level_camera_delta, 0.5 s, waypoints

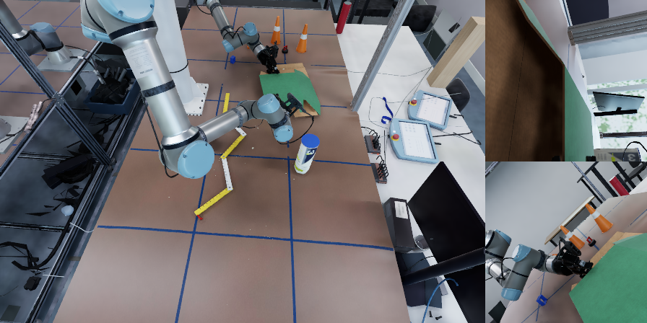R 165 811 957, 0 20 98, 73 67 -13, 0. L 209 932 1305, 51 23 -83, 2 -97 -26, 30. Camera 995, 0 82 57, 100 0 0

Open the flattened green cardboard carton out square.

R500500500500500500500 L505487494470500498478
